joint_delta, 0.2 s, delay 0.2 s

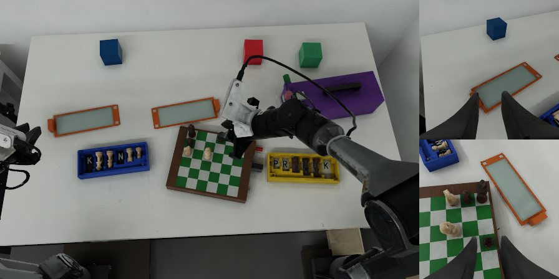R joints 25 99 -56 54 32 -87, 319 -45 96, 26 55 -79, 93 -37 4, 23. L joints 49 97 -38 95 -58 -45, 328 403 116, 81 -33 -49, -38 -93 0, 23. Camera 0 -1 853, 37 -1 -93, -3 -100 0

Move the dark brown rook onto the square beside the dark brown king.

R498515498502499489501 L500500500500500500501
